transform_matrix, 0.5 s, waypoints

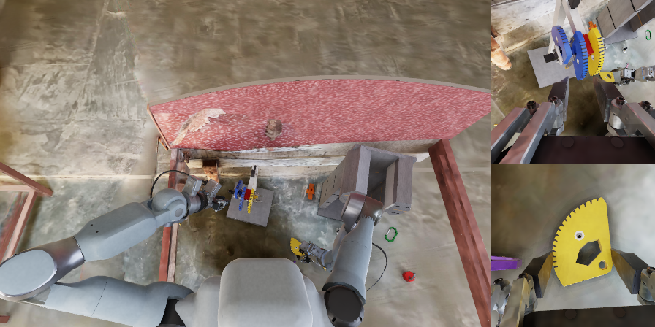R 240 -255 14, 28 32 -91, 81 -59 4, 66. L 369 98 497, 29 -50 -82, -55 -78 29, 29. Camera 53 30 1549, 40 -1 -91, -1 -100 0
right matrix: 0.517 0.810 0.279 0.240 0.744 -0.586 0.321 -0.255 0.423 0.042 -0.905 0.014; gripper: 0.066
left matrix: 0.784 -0.550 0.287 0.369 -0.366 -0.784 -0.502 0.098 0.501 0.288 -0.816 0.497; gripper: 0.029

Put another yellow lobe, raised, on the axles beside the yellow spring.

right matrix: 0.518 0.809 0.278 0.237 0.745 -0.586 0.319 -0.260 0.421 0.042 -0.906 0.046; gripper: 0.025
